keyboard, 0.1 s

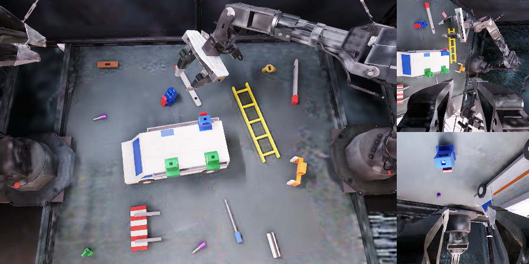R -31 682 389, -49 82 -30, 53 0 -85, 46. L -230 347 250, 70 66 29, 63 -75 18, 27. Camera 822, 1 94 34, 100 -1 0

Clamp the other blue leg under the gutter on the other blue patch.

R> a6 f13 w6 q1 l1 x1
